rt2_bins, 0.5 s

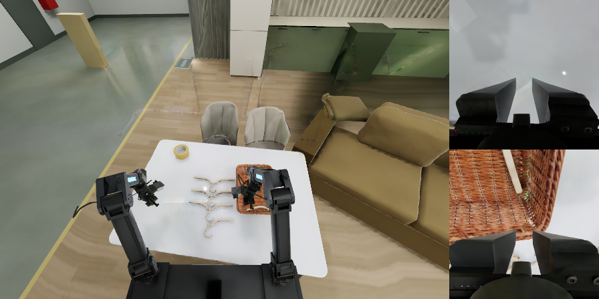R 346 -147 110, -15 27 -95, -99 -2 15, 21. L 335 374 119, -2 0 -100, 62 78 -1, 21. Camera -90 -53 1052, 66 2 -75, 1 -100 -1

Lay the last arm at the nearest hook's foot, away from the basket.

0 143 88 124 136 136 128 195 128 128 128 128 128 128 191
